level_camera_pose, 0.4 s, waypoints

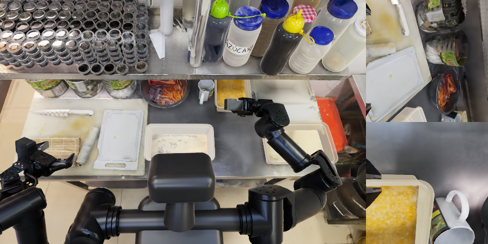R 269 988 528, -28 87 41, 4 -41 91, 12. L -429 828 268, 32 58 75, 92 0 -39, 107. Camera 1067, 2 91 41, 100 -2 0
R567747382472587541504459591012 L393707317532558575592500461107

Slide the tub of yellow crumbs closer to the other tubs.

R568747366472587541505459591006 L393714322524576560593498464096
